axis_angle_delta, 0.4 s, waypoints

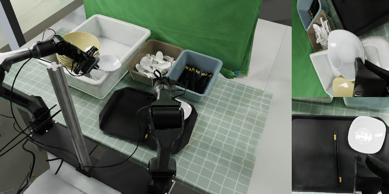R 280 -170 107, 33 6 -94, 19 -98 1, 21. L 266 178 206, 55 -26 -79, -72 34 -61, 3. Camera -449 -484 1009, 60 34 -73, 49 -87 0

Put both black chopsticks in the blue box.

right position: -3.7 1.4 -1.5; rotation: 0.00 0.99 0.17 1.8; gripper: 2.2
left position: 0.3 4.8 -0.1; rotation: 0.16 0.27 0.95 5.9; gripper: 0.0
